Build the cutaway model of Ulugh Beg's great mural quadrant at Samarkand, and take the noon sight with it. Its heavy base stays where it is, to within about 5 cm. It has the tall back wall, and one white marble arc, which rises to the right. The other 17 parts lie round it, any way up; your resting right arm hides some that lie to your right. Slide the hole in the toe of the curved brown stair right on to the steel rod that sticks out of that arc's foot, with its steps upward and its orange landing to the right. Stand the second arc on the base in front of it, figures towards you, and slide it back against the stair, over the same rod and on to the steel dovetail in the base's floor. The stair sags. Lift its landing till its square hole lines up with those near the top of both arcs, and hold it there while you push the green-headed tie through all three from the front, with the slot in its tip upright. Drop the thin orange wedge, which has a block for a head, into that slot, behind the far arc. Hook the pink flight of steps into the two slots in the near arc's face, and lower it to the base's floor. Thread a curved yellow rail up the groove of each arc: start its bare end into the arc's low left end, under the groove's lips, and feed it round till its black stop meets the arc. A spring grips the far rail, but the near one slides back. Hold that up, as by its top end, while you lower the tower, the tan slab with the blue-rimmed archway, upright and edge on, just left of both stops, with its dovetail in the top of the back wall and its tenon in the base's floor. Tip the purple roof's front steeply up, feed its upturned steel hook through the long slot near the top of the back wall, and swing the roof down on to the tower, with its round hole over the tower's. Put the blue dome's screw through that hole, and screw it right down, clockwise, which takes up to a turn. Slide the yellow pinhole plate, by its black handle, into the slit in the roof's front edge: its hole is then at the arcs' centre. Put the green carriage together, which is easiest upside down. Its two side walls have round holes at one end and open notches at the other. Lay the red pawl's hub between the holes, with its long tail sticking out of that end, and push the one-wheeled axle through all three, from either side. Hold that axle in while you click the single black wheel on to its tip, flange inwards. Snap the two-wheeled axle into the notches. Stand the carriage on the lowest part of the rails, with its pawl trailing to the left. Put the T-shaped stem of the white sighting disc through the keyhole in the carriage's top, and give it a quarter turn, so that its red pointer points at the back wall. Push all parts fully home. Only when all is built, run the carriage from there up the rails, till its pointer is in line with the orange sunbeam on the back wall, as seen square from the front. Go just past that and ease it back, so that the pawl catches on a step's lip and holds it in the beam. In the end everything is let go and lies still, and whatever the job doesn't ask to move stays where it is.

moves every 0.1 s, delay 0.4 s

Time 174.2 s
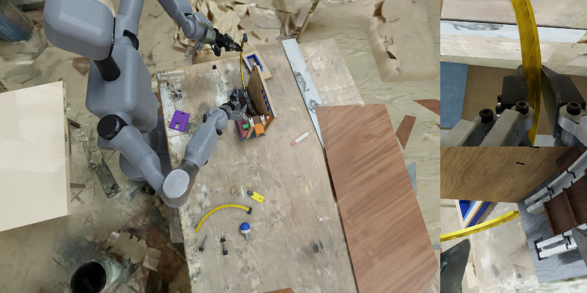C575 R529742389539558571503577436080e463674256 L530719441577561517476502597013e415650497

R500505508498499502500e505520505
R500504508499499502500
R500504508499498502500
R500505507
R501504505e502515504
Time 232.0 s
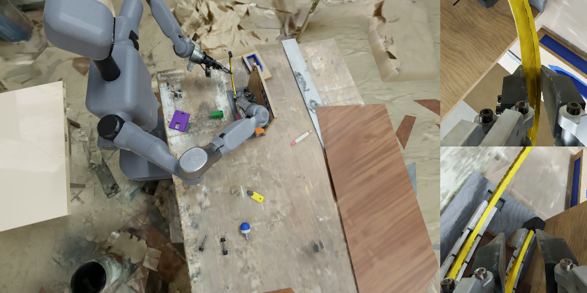C575 R529743388489569572559447561026e475671274 L518748424587546483481563575013e405675506

L501505496497500500490e501510500
L501505495496500500490e500512501
L501505496496500499490
L501503498
hold
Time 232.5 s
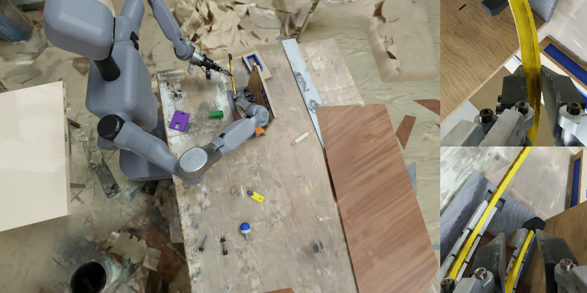C575 R529743388489569572559447561026e475671274 L518751422588544480482568571013e407677506

hold
hold
L500500500500499501514
L500500500500500500510
L500500499500500500508
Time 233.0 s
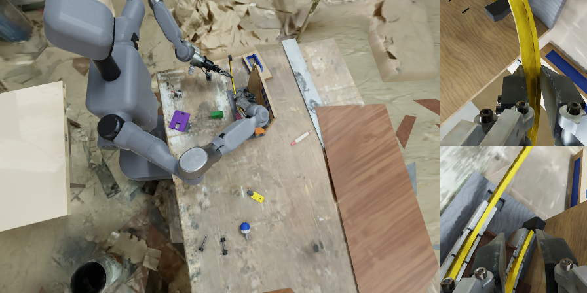C575 R529743388489569572559447561026e475671274 L519752421588542478483571568013e407679506

hold
hold
hold
hold
hold
hold
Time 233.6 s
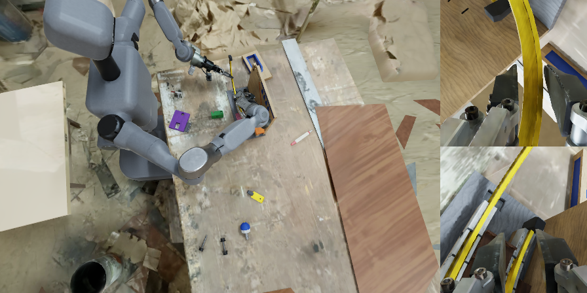C575 R529743388489569572559447561026e475670274 L519752421588543479482571568022e406679506

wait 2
R500490492496496494519 L490495502
R499479483492492487519 L481491505
R500470480491491484514 L481475497502505497500
R500471479491492485500 L486461489504510494500
R499476480492493487500 L494457484505512493500
R500479481493493488500 L499460483505512493500
R500484483493494490500 L501465485505510494500
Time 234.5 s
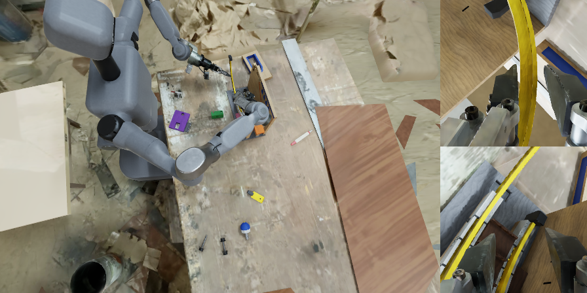C575 R529738383493576564546445570044e473665272 L513748421588542477484570570022e399680507

R500482481492494488500 L502465484506512494500
R500480477491493486500 L503463481508516494500
R500478474490492485500 L509463487509516496500
R500479473489492485500 L513467494510516497500
R500480473489492485500 L519470507510515500500
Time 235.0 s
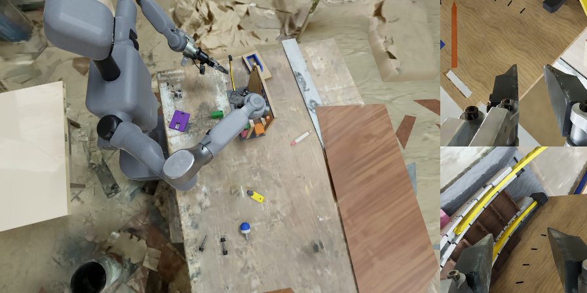C575 R529729373504585552526449582045e467656267 L510731413585538462506564577022e388680507

R500480472490493485500 L523472520510514503500
R500484476491494487500 L524475532507510504500
R499487480492494490500 L521481539505507505500e509498500
R499489482492495491500 L518487540504505507500e511498500
R500488479492495489500 L511494540503505508500
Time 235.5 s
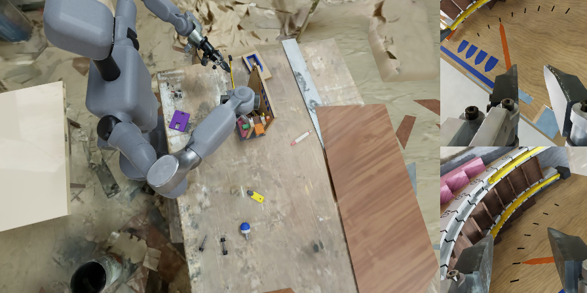C575 R531720358522590537501462592045e460649261 L514718410569546445531551581022e389678507

R498488480492494489500 L503500538502506509500
R498490483493495491500 L501503534501505508500
R498492488494496493500 L495508530502504509500e502440488
R498494491496497495500 L492511531502502508500e500449488
R499495493497497496500 L492511525502501506500
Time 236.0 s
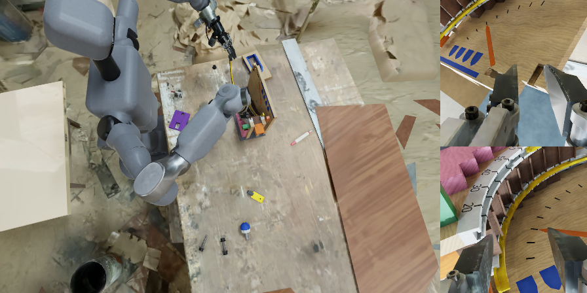C575 R531714348536589526486477596045e453647256 L519714426555557439535551579022e394672506

R499495494497498496500 L494509516501501505500
R499496496498498497500 L495507509500501504500e503482493
R499496497498499498500 L496505508501501503500
R500497497498499498500e495494499 L496505508
R500497497498499497500e494493499 L496504507500501502500
